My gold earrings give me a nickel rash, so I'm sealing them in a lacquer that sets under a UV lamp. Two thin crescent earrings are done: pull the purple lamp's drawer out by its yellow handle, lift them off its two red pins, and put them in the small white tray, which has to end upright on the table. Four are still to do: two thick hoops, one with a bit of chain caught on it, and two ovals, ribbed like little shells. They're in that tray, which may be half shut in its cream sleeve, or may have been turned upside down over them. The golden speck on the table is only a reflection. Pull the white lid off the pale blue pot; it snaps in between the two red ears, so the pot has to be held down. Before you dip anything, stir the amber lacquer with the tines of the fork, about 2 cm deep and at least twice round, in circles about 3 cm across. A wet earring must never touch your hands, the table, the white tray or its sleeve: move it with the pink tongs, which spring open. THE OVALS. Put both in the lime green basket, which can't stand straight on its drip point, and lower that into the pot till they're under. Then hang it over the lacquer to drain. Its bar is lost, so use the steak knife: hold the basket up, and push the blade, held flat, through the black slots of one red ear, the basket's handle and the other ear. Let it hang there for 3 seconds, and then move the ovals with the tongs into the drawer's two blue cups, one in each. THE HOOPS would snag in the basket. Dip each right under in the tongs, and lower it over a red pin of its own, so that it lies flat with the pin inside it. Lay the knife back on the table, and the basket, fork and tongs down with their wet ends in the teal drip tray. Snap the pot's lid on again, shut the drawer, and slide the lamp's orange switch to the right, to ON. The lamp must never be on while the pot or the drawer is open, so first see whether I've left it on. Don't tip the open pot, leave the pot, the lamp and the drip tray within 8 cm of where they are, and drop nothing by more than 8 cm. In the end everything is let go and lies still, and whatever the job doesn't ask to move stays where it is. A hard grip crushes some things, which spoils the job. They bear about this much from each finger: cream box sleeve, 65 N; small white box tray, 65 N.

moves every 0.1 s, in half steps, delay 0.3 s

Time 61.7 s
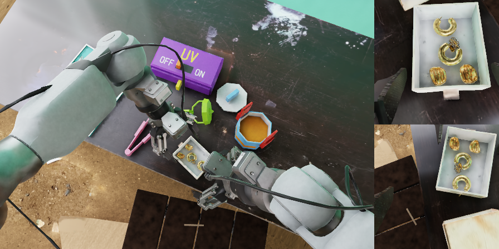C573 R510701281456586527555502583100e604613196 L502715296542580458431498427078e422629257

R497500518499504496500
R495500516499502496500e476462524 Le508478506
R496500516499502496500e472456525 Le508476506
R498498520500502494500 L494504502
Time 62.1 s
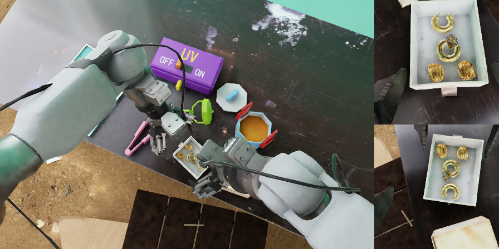C573 R509701287462588527559501581100e598606203 L501715297541581458431497428078e423627258

R498500515
R498500507 L504498499
Re489478505
Re491478505
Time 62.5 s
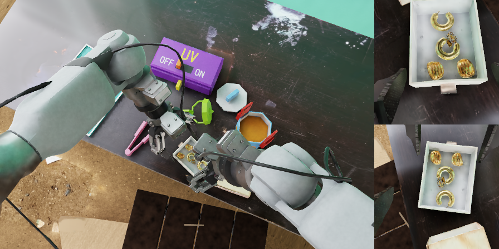C573 R508701290464589527560500580100e594600207 L501715297541581458431497428078e423624258

hold
hold
hold
hold
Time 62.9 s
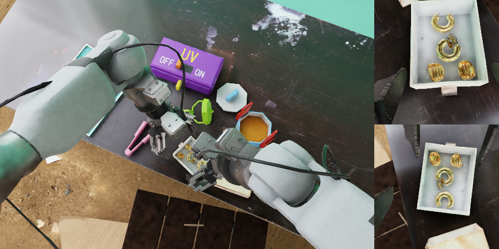C573 R508701290465590527561500580100e593598208 L501715297541581458431497428078e423624258

L500474500
L500446500
L493446519508492493500
L486462538519482486500
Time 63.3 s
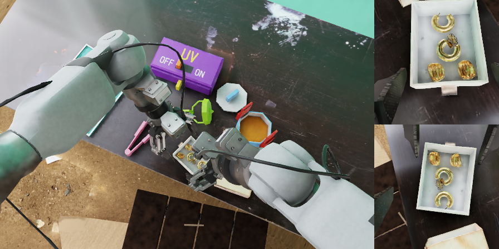C573 R508701290465590527561500580100e593598208 L501714297541581458431497428078e422623258

L475480541522480483460
L479484536522480483460e413478476
L483486534521480481460e423484473
L478490532522482483473
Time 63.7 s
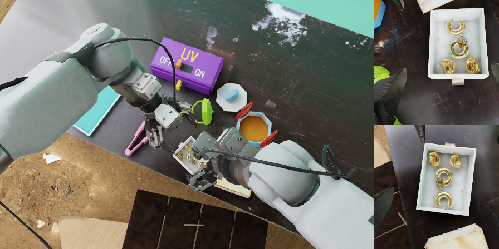C573 R508701290465590527561500580100e593598208 L500706302550581469438508422074e412618257

L477494534522482483485
L481492533520480483494
L481492533520480483500
L479490536522480483500
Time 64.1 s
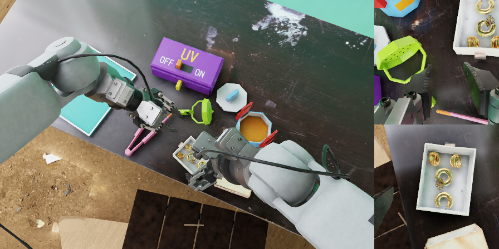C573 R508701290465590527561500580100e593598208 L497703312563577491452530417027e396616252

L481492533521480481500
L482494529518482484500
L486498517512488490500
L495500506535522506500e489512491
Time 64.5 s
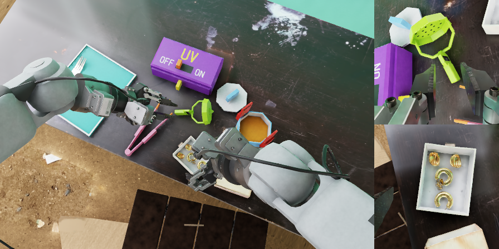C573 R508701290465590527561500580100e593598208 L494701321572568513470548418024e386617245

L498500501564552518500e497508497
L501496502573560520500
L498498501573560522500
L500500500574560523500
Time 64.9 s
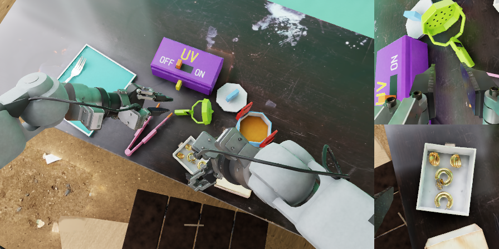C573 R508701290465590527561500580100e593598208 L492700324575562523465566434024e381619242

L501498498572560522500
L503498497572562522500
L501498498573560522500
L502498499573560522500
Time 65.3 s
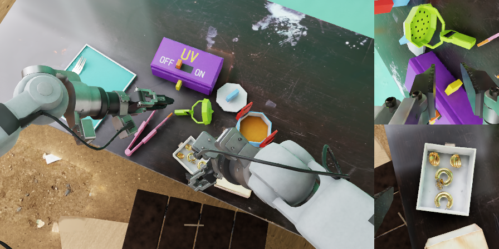C573 R508701290465590527561500580100e593598208 L491700325575562524437577499024e382618242

L503500495572562524500
L499500498574560523500
L503498497573562522500
L500500494572562522500
